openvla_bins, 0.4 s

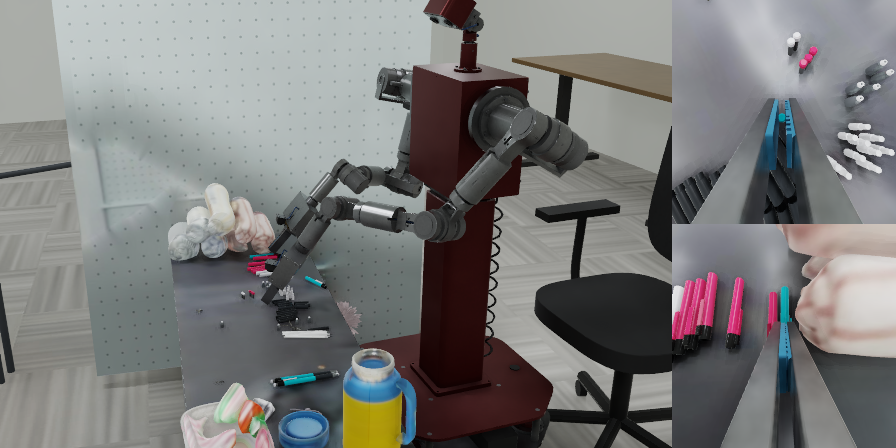R -177 67 2219, -64 75 16, -22 -38 90, 0. L -169 182 1937, -52 74 42, 26 -33 91, 6. Camera 855, 0 -94 -34

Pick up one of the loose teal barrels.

127 132 129 128 128 128 0 128 128 128 128 128 128 0
